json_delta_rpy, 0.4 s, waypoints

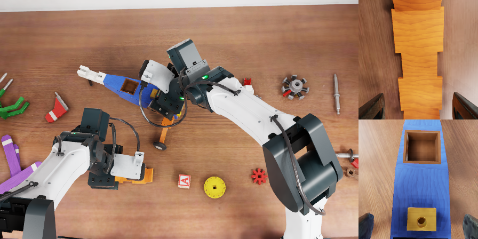R 398 73 110, 25 59 -77, 93 -38 0, 81. L 215 189 27, -1 -17 -99, -100 9 -1, 62. Camera 24 20 904, 36 0 -93, -3 -100 -1

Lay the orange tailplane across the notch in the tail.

{"right": {"position": {"x": 0.1, "y": 0.1, "z": 0.1}, "grip": 0.87}, "left": {"position": {"x": -1.6, "y": -3.2, "z": -12.1}, "rotation": {"roll": -0.4, "pitch": 0.7, "yaw": 1.3}, "grip": 0.67}}
